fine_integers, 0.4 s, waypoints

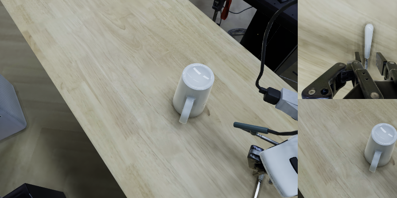R 555 179 30, 0 -1 -100, -35 94 -1, 31. Camera 791 70 535, -30 -34 -89, -75 66 0
55509,17873,2954,5581,-30866,107,3126

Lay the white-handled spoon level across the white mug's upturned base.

55620,17987,1578,5708,-30889,14,0
